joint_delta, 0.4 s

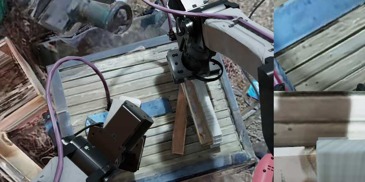R joints 16 117 77 -49 -1 7, 353 -125 19, 0 2 -100, 16 -99 -2, 46. L joints -47 80 37 -26 -7 -26, 208 39 55, 34 -18 -92, -35 -94 6, 53. Camera 59 23 799, 32 -3 -95, -10 -100 0

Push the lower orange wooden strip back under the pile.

R503495498506504503494 L477491449684543672501
